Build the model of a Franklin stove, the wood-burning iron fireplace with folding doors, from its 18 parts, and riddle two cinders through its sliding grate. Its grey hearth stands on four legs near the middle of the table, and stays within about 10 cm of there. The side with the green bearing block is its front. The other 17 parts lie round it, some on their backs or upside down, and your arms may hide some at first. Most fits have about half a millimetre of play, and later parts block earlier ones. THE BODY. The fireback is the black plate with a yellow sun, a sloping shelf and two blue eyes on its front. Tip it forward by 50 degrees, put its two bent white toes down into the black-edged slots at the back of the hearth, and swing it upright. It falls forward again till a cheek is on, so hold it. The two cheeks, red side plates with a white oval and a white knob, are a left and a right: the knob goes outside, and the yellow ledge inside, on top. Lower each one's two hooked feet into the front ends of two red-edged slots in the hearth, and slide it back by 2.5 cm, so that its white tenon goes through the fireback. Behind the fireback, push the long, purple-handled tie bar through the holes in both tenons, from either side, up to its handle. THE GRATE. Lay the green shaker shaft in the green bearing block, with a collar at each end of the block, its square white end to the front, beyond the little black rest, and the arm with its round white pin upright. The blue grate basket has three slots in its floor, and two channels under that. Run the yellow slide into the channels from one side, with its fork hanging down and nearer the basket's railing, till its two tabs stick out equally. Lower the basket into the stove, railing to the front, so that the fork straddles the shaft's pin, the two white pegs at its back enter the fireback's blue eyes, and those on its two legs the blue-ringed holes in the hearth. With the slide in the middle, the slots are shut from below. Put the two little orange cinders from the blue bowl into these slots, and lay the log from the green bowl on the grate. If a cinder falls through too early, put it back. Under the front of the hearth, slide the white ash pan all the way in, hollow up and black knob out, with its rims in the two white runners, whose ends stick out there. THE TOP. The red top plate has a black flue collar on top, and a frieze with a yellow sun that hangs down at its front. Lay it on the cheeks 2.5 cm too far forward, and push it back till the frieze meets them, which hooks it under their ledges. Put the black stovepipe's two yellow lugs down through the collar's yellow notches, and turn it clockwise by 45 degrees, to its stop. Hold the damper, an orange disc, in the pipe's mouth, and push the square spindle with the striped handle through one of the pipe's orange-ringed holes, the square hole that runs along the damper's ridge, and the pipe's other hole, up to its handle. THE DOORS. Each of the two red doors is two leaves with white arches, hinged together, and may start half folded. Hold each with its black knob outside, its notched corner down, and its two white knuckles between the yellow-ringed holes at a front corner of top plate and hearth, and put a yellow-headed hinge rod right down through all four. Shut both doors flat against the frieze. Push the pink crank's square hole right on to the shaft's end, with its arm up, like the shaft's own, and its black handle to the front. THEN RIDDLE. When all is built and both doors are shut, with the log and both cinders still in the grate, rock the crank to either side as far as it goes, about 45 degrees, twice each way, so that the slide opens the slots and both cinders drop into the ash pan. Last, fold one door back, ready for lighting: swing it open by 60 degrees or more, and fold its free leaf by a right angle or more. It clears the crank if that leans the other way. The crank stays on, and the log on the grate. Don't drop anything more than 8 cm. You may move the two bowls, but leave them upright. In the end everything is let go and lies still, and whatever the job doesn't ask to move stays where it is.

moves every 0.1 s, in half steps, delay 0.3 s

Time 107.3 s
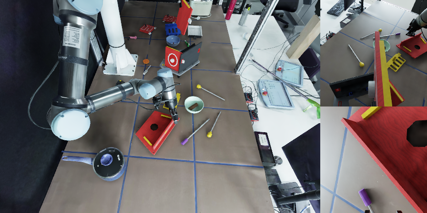C555 R523725381523590462482542589041 L535639553515577438408487462009

L521512540498496496491
L519514541498496496491
L519516541498496494491
L521516540498496494491
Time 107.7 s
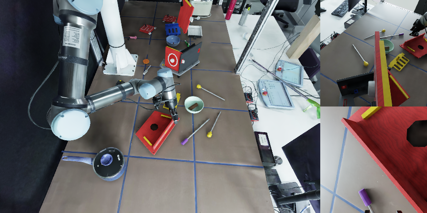C555 R523725381523590462482542589041 L538640559518576438409489460009

L521520538498496494491
L521524536498496496491
L519528535
L521532532498498496491
